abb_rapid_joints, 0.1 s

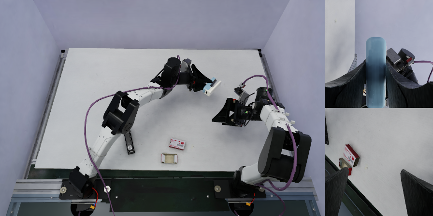R joints -16 84 48 -39 -52 -8, 268 -251 97, 38 70 -61, 17 -70 -70, 79. L joints -39 149 120 18 42 -91, 436 -210 141, 16 -98 -15, 17 -13 98, 28. Camera -173 3 946, 51 0 -86, 0 -100 0
T_ROB_R: MoveAbsJ [-15.8,83.6,48.2,-38.7,-51.5,-8.1], vmax, fine, tool0;
T_ROB_R: g_MoveTo 79.1;
T_ROB_L: MoveAbsJ [-39.1,148.9,120.3,17.9,42.3,-91.3], vmax, fine, tool0;
T_ROB_L: g_MoveTo 28.2;

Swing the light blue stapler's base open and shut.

T_ROB_R: MoveAbsJ [-24.9,90.9,51.7,-26.5,-64.8,10.2], vmax, fine, tool0;
T_ROB_R: g_MoveTo 79.9;
T_ROB_L: MoveAbsJ [-38.3,148.5,120.5,19.0,42.8,-92.2], vmax, fine, tool0;
T_ROB_L: g_MoveTo 0.0;
